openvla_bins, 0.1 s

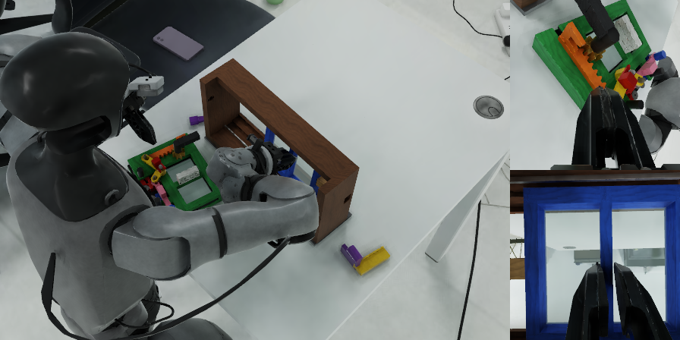R 63 -24 1153, 61 -12 78, -66 -63 41, 10. L -201 -59 1228, 57 78 24, -16 39 -91, 0. Camera 1054, 0 -55 -84

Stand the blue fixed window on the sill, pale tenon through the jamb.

129 127 129 132 132 126 0 128 128 128 128 128 128 0
